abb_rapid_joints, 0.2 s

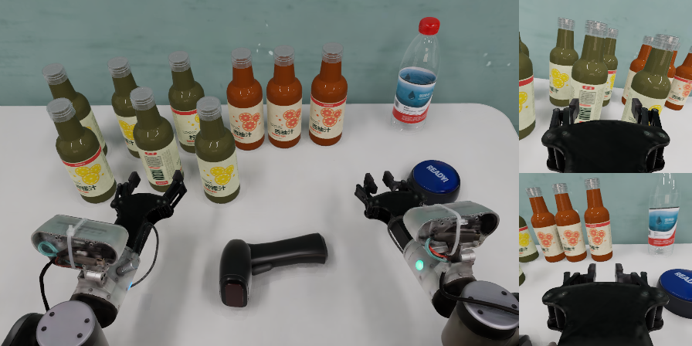R joints -3 11 -12 -96 14 6 -4, 542 -156 84, 97 16 -15, 15 -98 -11, 25. L joints 2 10 9 -88 -7 -4 -3, 555 186 105, 98 -21 -6, -20 -96 18, 67. Camera 110 25 588, 68 0 -73, -4 -100 -4
T_ROB_R: MoveAbsJ [-2.6,11.0,-11.6,-95.5,14.1,6.0,-3.6], vmax, fine, tool0;
T_ROB_R: g_MoveTo 24.6;
T_ROB_L: MoveAbsJ [2.3,9.8,9.1,-88.0,-6.8,-4.2,-3.0], vmax, fine, tool0;
T_ROB_L: g_MoveTo 66.6;

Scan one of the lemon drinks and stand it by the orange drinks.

T_ROB_R: MoveAbsJ [0.6,13.5,-8.5,-100.2,16.9,21.2,-3.7], vmax, fine, tool0;
T_ROB_R: g_MoveTo 0.0;
T_ROB_L: MoveAbsJ [2.3,9.2,10.4,-90.1,-4.6,-2.9,-1.4], vmax, fine, tool0;
